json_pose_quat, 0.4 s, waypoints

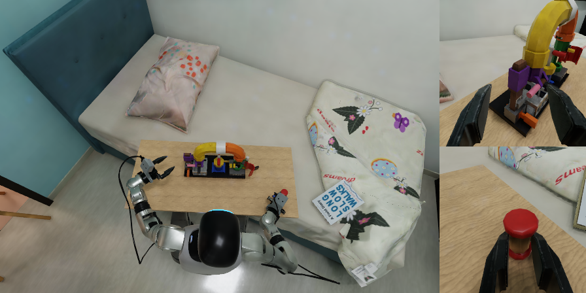R 262 -317 124, 81 -53 -25, -55 -84 0, 23. L 329 221 264, 67 -74 0, -74 -67 0, 60. Camera -105 -14 1226, 48 1 -87, 6 -100 2
{"right": {"position": [0.262, -0.317, 0.124], "rotation": [0.177, 0.759, -0.226, 0.585], "gripper": 0.023}, "left": {"position": [0.329, 0.221, 0.264], "rotation": [0.287, 0.647, -0.287, 0.645], "gripper": 0.060}}

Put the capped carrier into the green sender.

{"right": {"position": [0.252, -0.270, 0.160], "rotation": [0.113, 0.790, -0.190, 0.572], "gripper": 0.000}, "left": {"rotation": [0.287, 0.646, -0.287, 0.646]}}
